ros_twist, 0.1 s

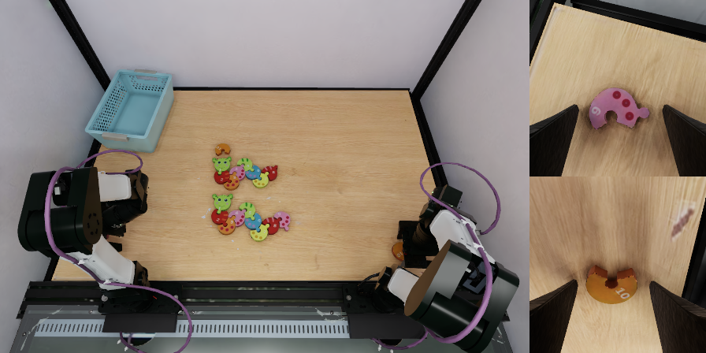R 126 -394 18, -3 -25 -97, -99 11 0, 75. L 166 456 25, -23 83 -50, 96 26 1, 88. Camera -119 -3 849, 50 0 -86, 0 -100 0

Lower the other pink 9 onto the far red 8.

right_twist: {linear: {x: 0.000, y: 0.000, z: 0.000}, angular: {x: 0.00, y: 0.00, z: 0.00}}
right_gripper: {position: 0.075}
left_twist: {linear: {x: 0.000, y: 0.000, z: 0.000}, angular: {x: 0.00, y: 0.00, z: 0.00}}
left_gripper: {position: 0.089}
